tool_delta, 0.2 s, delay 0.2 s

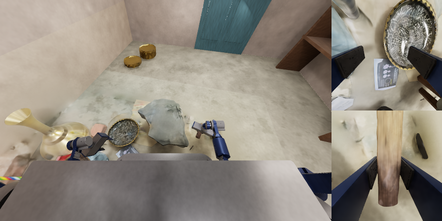R 302 850 403, 16 94 31, 88 1 -47, 36. L -452 836 286, 6 94 34, 58 -31 75, 85. Base. Camera 973, 1 81 59, 100 -1 0

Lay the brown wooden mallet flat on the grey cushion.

R505491479502501498464 L517487489503500523501 B500500500
